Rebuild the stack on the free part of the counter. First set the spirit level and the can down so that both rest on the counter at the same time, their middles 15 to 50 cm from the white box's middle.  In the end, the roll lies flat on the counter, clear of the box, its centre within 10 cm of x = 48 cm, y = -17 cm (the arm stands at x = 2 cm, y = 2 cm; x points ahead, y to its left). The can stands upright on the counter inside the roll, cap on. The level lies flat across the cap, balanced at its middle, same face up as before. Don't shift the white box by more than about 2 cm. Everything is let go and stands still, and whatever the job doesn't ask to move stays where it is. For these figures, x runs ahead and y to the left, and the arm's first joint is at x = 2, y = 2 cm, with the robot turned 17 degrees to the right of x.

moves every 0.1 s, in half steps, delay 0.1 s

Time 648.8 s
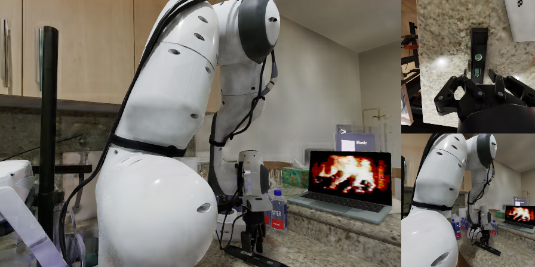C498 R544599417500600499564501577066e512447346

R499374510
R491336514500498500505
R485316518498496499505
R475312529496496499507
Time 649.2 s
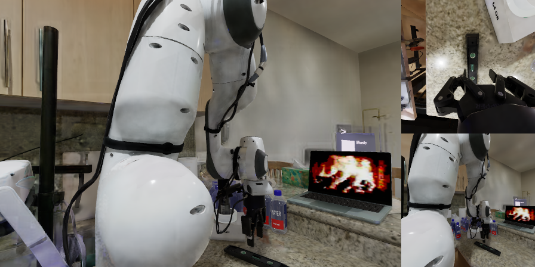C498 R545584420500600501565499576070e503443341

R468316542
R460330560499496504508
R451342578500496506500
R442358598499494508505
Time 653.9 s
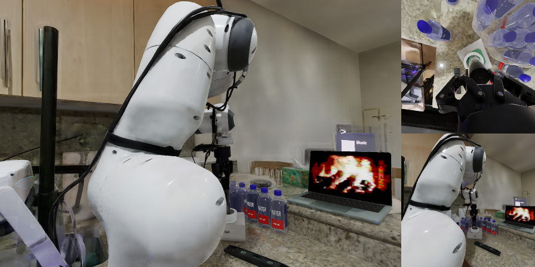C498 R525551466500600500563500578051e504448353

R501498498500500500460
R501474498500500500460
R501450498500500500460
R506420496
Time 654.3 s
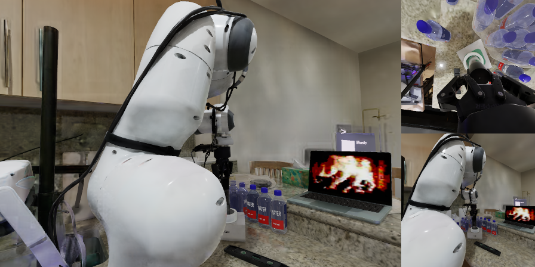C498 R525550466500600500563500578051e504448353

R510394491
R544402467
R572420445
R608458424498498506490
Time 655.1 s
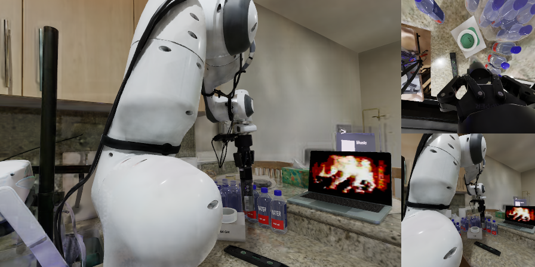C498 R550539454503600499565499576051e503444346

R617546416502494507490
R614554424504494508490
R613562427504494508490
R605568437504494508490
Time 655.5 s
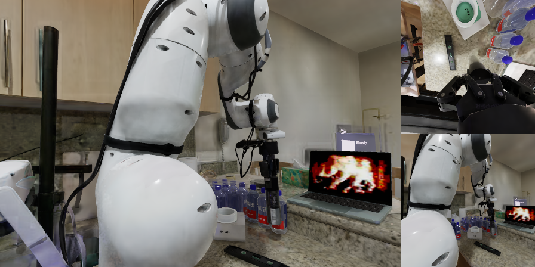C498 R571547439503600498565500576051e508445344

R598572446504494506490
R575564463504494506490
R555556475503492503490
R531544490503492503490
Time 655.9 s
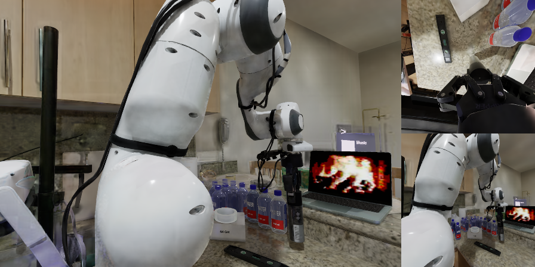C498 R586559430501600499566500575051e515448344

R516534497501492503490
R508524503501492503490
R503518503502492501490
R503508503502494501490
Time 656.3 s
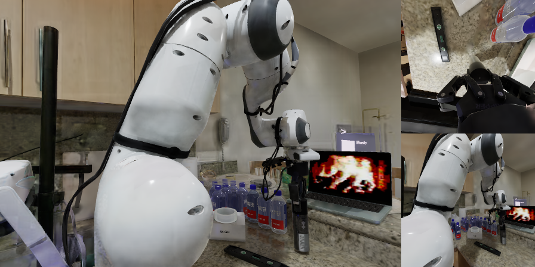C498 R588565429500600499565501576051e518450345

R504502501502494501490
R504498499502494501490
R504498499500494500490
R503498499500494500490
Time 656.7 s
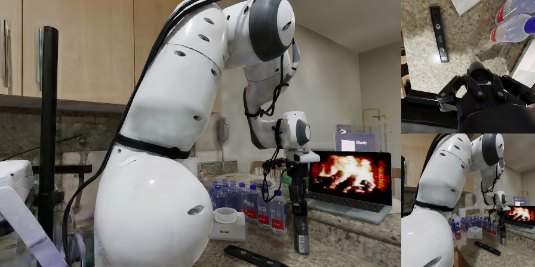C498 R589566429500600499565500576051e519450345

R503498499500494500490
hold
hold
hold
hold
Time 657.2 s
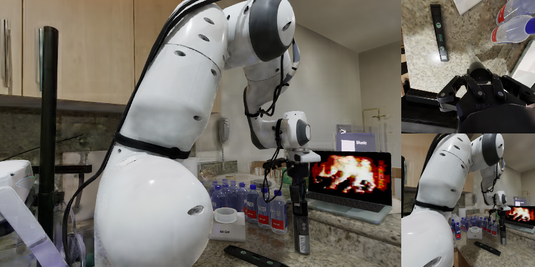C498 R589566429500600499563500577051e519450345

hold
R499498504
R499498504
hold
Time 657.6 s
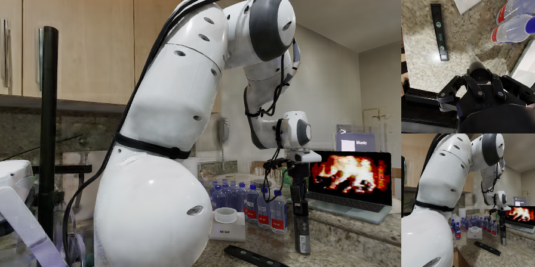C498 R589566429500600500563500578051e519450345

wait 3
R500504500
R500510500
R500510500
R499510502
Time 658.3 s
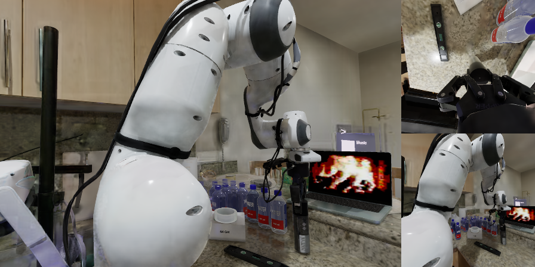C498 R589566429500600500563500578051e519450345

R499510502500500500527
R501508503502500501527
R501506503502502501527
R499506502500502500520
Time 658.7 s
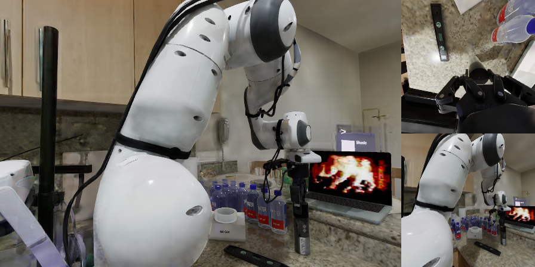C498 R589566429500600500563500578063e519450345

R497486501499500502511
R497464501
R495434502
R487408500
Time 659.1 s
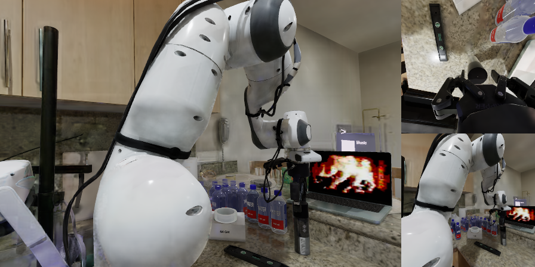C498 R590565430501600500563499578078e519450345

R451410508
R413420518
R370452532498500506487
R340480539498502506487
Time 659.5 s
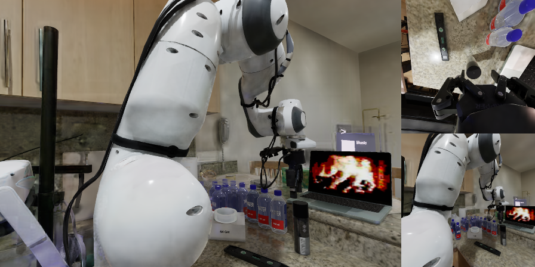C498 R584552435502600501561498579075e514447344

R323508539496506505479
R319522538497506503489
R326530536499508502479
R334536537499508502489
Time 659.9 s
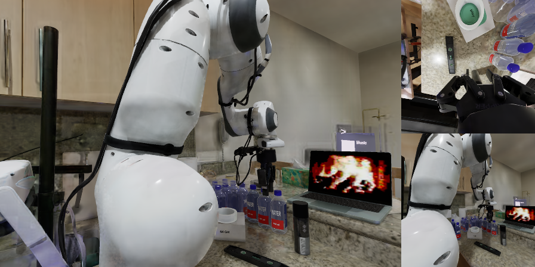C498 R562554443500600500561500580054e507445345

R341542537502508501490
R346546539502508501500
R355552538500506500500
R361556538500506500500
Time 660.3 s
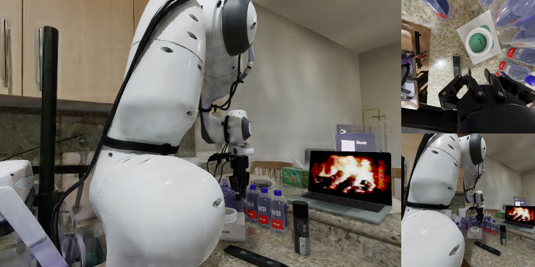C498 R537561451499600500561500579043e502445348

R396556531
R426552523
R464538511
R488522504499506497500
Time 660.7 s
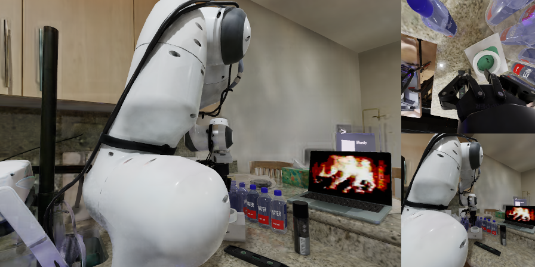C498 R520568456499600500561501579043e501446352

R500510500
R503504499
hold
hold
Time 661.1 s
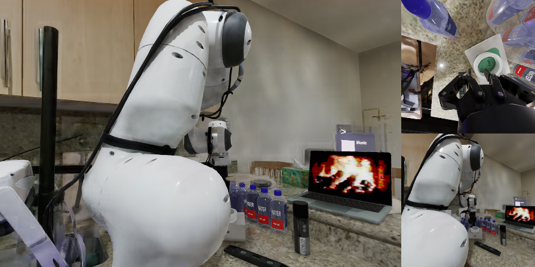C498 R519570456499600500562501579043e501447353

hold
hold
hold
hold
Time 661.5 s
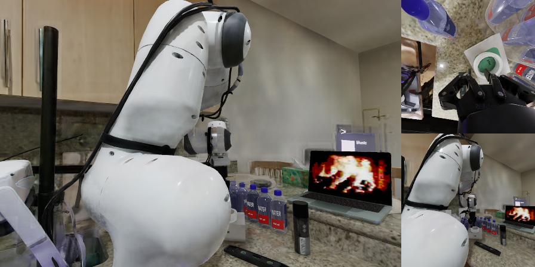C498 R519570456500600500563500578043e501447353

hold
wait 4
R497518501
R499538502
R497554501
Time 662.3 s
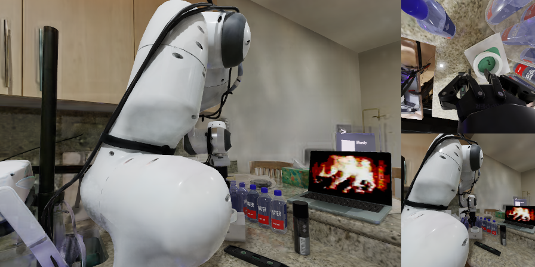C498 R520571456501600500563500578043e501447354

R497564501
R497560501
R497550501
R497536501
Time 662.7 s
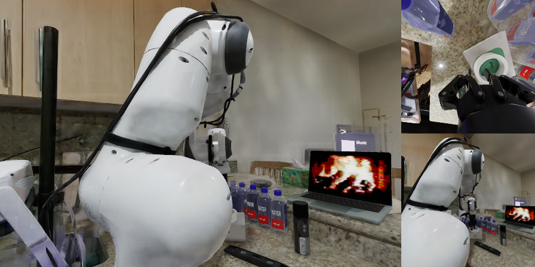C498 R519578456501600500563500578043e503449357

R497526501
R499514502
R500508500
R500504500
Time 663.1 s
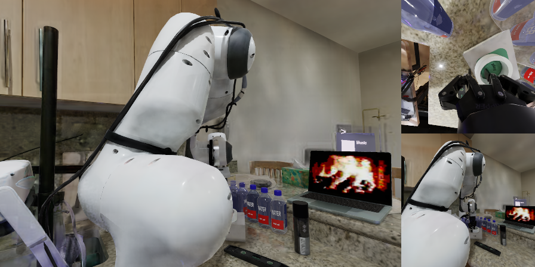C498 R519582456500600499563500578043e505451359

hold
R500504500500500500460
R500504500500500500460
R500504500500500500460
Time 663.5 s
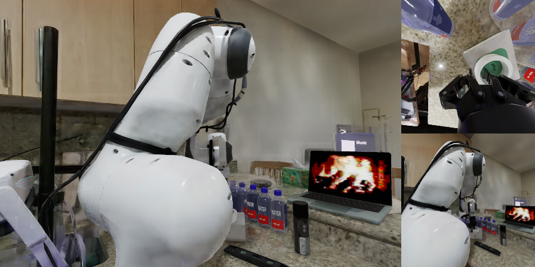C498 R519582456500600500563500578034e505451359

R498504499499500502470
R498504499499500502480
R498504499499500502486
R501484498499500502486
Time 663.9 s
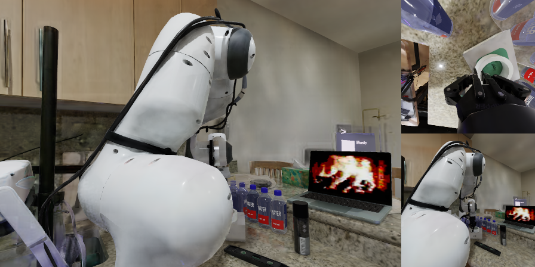C498 R519582456500600500563500578013e505451358

R501464496499500502486
R525448466
R545430438
R574432393
R591442358
R599460335
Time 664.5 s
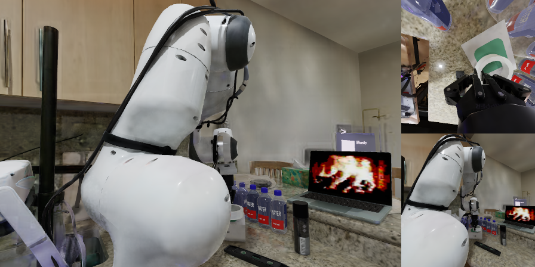C498 R527577451500600501564499577013e503447353

R596474330
R593486333
R590494341
R588504347
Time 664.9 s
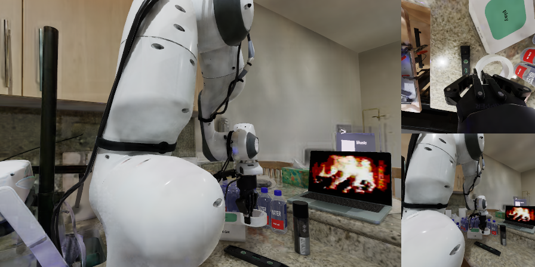C498 R544576428500600498564502576013e500442343

R589510351504496499490
R588516353504496499490
R587522357504496501490
R587530361504496501490
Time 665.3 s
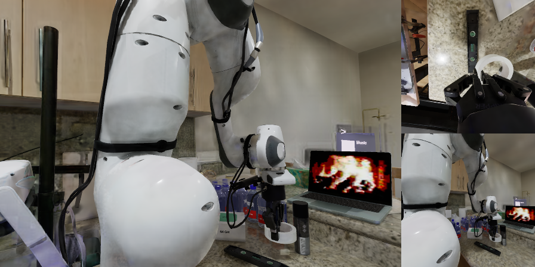C498 R562580402500600498565501576013e501440336

R588538366504496501490
R577546385504496501490
R566556403504494501490
R547558434503494503490
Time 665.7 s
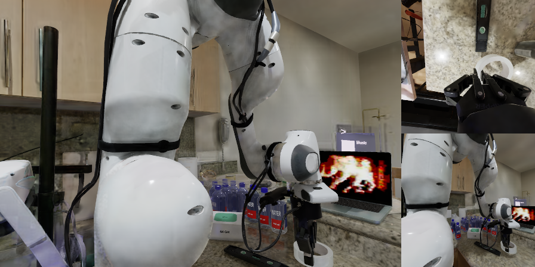C498 R574586385501600499565501576013e505441333

R534556457501494503490
R520548479502494501490
R513538494502492501490
R511526500502492501490
